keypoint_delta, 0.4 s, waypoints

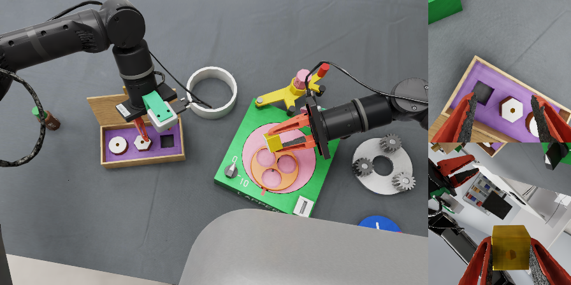R 119 594 202, -93 29 -21, 35 60 -72, 29. L -120 660 247, 11 89 -45, -81 -18 -56, 45. Camera 787, 0 95 32, 100 0 0

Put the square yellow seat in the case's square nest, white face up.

R507497471508497571469447573 L528496523601402433551443447
